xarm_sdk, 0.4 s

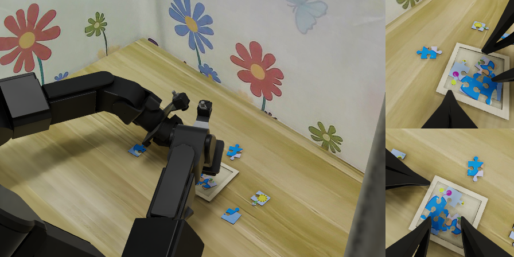R 542 -28 50, 45 30 -84, 55 -84 -1, 40. L 573 39 29, 39 -70 -60, -88 -48 0, 0. Camera -126 -697 987, 52 54 -66, 72 -69 0
right.set_servo_cartesian([542.3, -27.5, 50.5, -179.3, -32.8, 32.7])
right.set_gripper_position(338)
left.set_servo_cartesian([572.9, 39.1, 29.3, 179.8, -53.2, -61.0])
left.set_gripper_position(0)

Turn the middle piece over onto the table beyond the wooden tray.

right.set_servo_cartesian([531.8, -33.6, 38.4, -179.2, -32.1, 32.8])
left.set_servo_cartesian([572.8, 39.1, 29.3, 179.8, -53.2, -61.0])
